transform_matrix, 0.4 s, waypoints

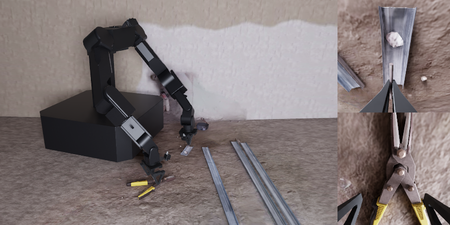R 370 -370 40, 4 8 -100, 79 -61 -2, 95. L 427 69 40, 7 8 -99, -100 0 -7, 4. Camera 904 -1604 878, -32 88 -34, 94 34 0
right matrix: 0.611 0.790 0.041 0.370 0.787 -0.613 0.078 -0.370 0.086 -0.016 -0.996 0.040; gripper: 0.095
left matrix: 0.001 -0.998 0.069 0.427 -0.997 0.005 0.080 0.069 -0.080 -0.069 -0.994 0.040; gripper: 0.004

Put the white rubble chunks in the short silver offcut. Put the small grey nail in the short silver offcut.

right matrix: 0.602 0.797 0.045 0.375 0.795 -0.604 0.060 -0.374 0.075 0.000 -0.997 0.041; gripper: 0.097
left matrix: -0.009 -0.997 0.071 0.426 -0.997 0.015 0.078 0.059 -0.079 -0.070 -0.994 0.039; gripper: 0.000
